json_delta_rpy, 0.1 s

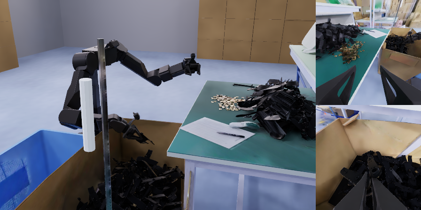R 461 -424 -82, 73 33 -60, 41 -91 0, 9. L 596 208 129, 50 -82 -29, -86 -51 -2, 59. Camera 1036 -1728 622, -32 88 -34, 94 34 0

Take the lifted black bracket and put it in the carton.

{"right": {"position": {"x": 0.2, "y": 0.1, "z": 0.5}, "rotation": {"roll": -0.1, "pitch": -0.2, "yaw": 0.1}, "grip": 0.00}, "left": {"grip": 0.60}}
